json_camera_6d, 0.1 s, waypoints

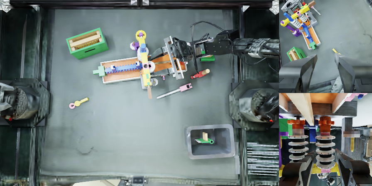R 36 -92 616, -93 29 21, 28 96 -7, 41. L -314 8 399, 69 6 73, -30 93 20, 32. Camera 717, 0 -7 -100
{"right": {"position": [0.036, -0.092, 0.616], "rotation": [0.220, 0.010, 0.975, 0.282, 0.957, -0.074], "gripper": 0.041}, "left": {"position": [-0.314, 0.008, 0.399], "rotation": [0.666, 0.351, -0.658, -0.295, 0.934, 0.200], "gripper": 0.032}}

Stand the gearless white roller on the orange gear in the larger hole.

{"right": {"position": [0.034, -0.091, 0.616], "rotation": [0.218, 0.015, 0.976, 0.284, 0.956, -0.078], "gripper": 0.000}, "left": {"position": [-0.314, 0.008, 0.399], "rotation": [0.663, 0.355, -0.659, -0.299, 0.933, 0.201], "gripper": 0.032}}
